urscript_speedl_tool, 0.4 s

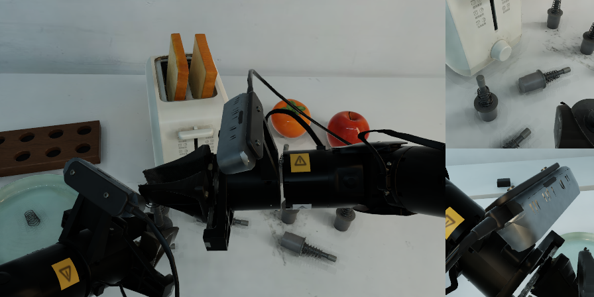R -63 289 256, -98 18 8, 9 1 100, 14. L -67 370 257, 50 50 71, 81 0 -58, 26. Camera 507, 1 68 73, 100 -2 0

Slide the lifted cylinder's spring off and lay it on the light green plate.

speedl(in_tool([0.027, 0.003, -0.003, 0.00, 0.00, 0.00]), a=5) # right
rq_move(229) # right
speedl(in_tool([-0.009, -0.066, -0.005, 0.18, -0.02, -0.10]), a=5) # left
rq_move(255) # left
